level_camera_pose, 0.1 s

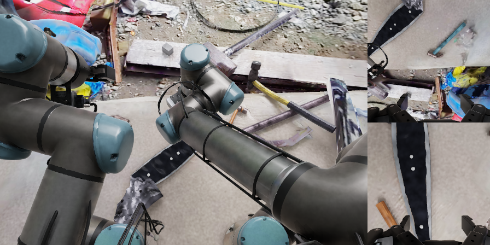R 24 826 446, 1 100 0, -56 1 83, 87. L -237 534 391, -2 89 46, -100 -1 -4, 88. Camera 942, -1 89 45, 100 1 0
R506707362501600500444501583087 L441633348498589546400499496088

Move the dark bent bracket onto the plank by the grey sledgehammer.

R509720353501600500434501575088
